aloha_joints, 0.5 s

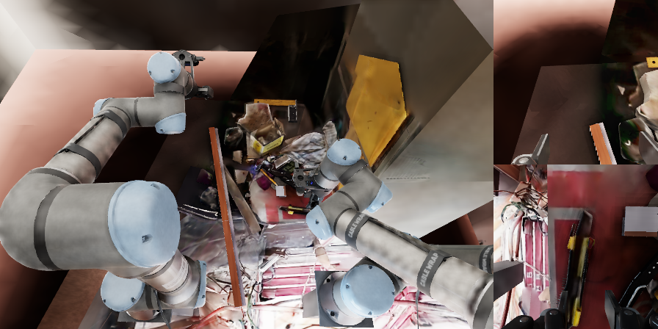R joints -53 -72 -145 -49 96 -58, 300 -215 71, -2 12 -99, 100 8 -1, 38. L joints -86 -94 -111 -34 85 5, 617 194 251, 53 -5 -85, -5 -100 3, 87. Camera -84 -8 960, 51 1 -86, 2 -100 0
[-1.502, -1.632, -1.940, -0.590, 1.484, 0.082, 0.99, -0.930, -1.264, -2.533, -0.862, 1.679, -1.010, 0.44]

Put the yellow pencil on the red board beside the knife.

[-1.502, -1.633, -1.940, -0.590, 1.484, 0.082, 0.99, -0.818, -1.314, -2.447, -0.845, 1.574, -1.781, 0.44]
